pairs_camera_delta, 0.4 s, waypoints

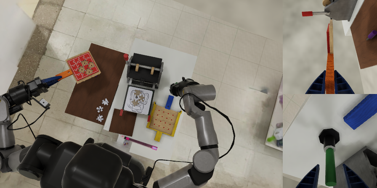R 184 -49 1183, -14 -14 98, -91 40 -7, 36. L -403 -80 1107, 87 -43 25, -15 25 96, 12. Camera 1245, 0 -18 -98

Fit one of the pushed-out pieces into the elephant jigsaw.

R: position x=-1 y=-3 z=-23 rotation rx=+0.0 ry=+0.2 rz=-0.2 grip=-1 | L: position x=+0 y=+0 z=+0 grip=-12
